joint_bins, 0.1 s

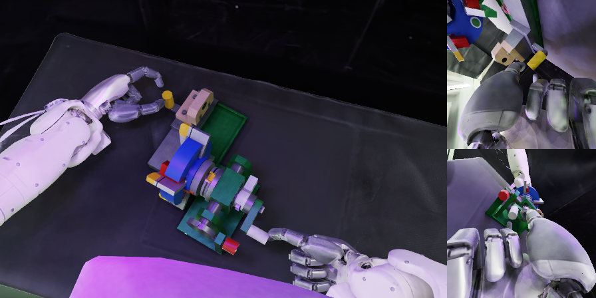R joints 94 -59 -41 111 19 -3 -11, 327 -54 105, 2 100 -1, -1 1 100, 35, tips -46 -71 200, -42 -113 200, -21 -75 99, -2 -79 92, 15 -87 82. L joints 45 -44 32 58 -74 -7 18, 579 243 83, 34 -80 -50, 92 39 0, 33, tips -48 76 198, -46 118 199, -20 75 102, 0 77 96, 19 83 84. Camera 187 3 796, 38 9 -92, 24 -97 0

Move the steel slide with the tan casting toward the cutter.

129 125 127 127 126 131 126 99 128 128 128 128 128 128 128 128 128 128 128 128 128 128 128 127 125 129 131 129 129 128 95 128 128 128 128 128 128 128 128 128 128 128 128 128 128 128
